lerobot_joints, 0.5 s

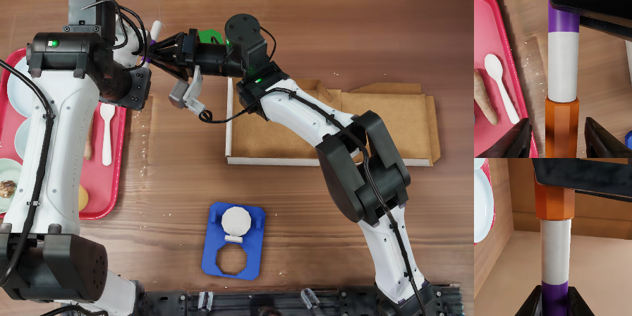R joints 34 133 97 34 -50 -96, 449 195 229, 13 99 -3, -5 4 100, 15. L joints -4 100 98 -73 3 12, 377 225 229, 27 -8 -96, -25 -97 1, 37. Camera 45 44 905, 29 0 -96, -2 -100 -1
{"right_j1.pos": 34.1, "right_j2.pos": 133.4, "right_j3.pos": 97.1, "right_j4.pos": 34.0, "right_j5.pos": -49.7, "right_j6.pos": -95.7, "right_grip.pos": 16, "left_j1.pos": -4.3, "left_j2.pos": 99.7, "left_j3.pos": 98.1, "left_j4.pos": -72.5, "left_j5.pos": 3.3, "left_j6.pos": 11.9, "left_grip.pos": 39}

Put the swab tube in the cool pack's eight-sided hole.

{"right_j1.pos": 33.5, "right_j2.pos": 133.4, "right_j3.pos": 97.7, "right_j4.pos": 33.5, "right_j5.pos": -50.8, "right_j6.pos": -95.9, "right_grip.pos": 0, "left_j1.pos": -5.0, "left_j2.pos": 100.3, "left_j3.pos": 98.7, "left_j4.pos": -72.4, "left_j5.pos": 2.6, "left_j6.pos": 11.5, "left_grip.pos": 40}
